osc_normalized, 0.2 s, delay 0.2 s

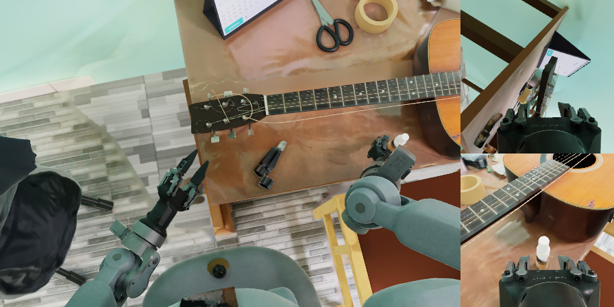R 305 -461 62, 41 -53 -74, -78 -62 1, 50. L 364 -19 78, 70 -71 -5, 41 34 85, 50. Camera 133 -38 1245, 19 -4 -98, -21 -98 0

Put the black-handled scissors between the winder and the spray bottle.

[0.054, 0.020, 0.214, 0.004, 0.009, 0.141, 0.17, 0.000, 0.000, 0.000, 0.000, 0.000, 0.000, -0.01]
